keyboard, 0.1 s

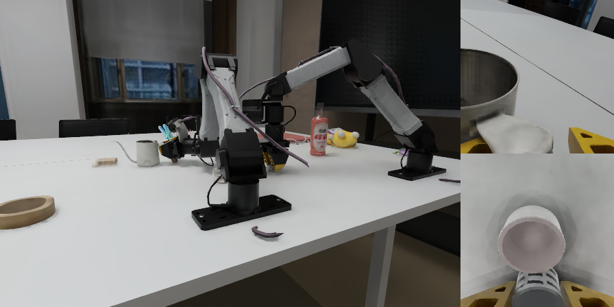R 138 201 759, 2 100 1, -33 0 95, 26. L -240 158 887, -93 5 36, 34 -22 91, 32. Camera 219, 0 21 98, 100 0 0

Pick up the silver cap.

R> a1 r5 x11 L> d4 s1
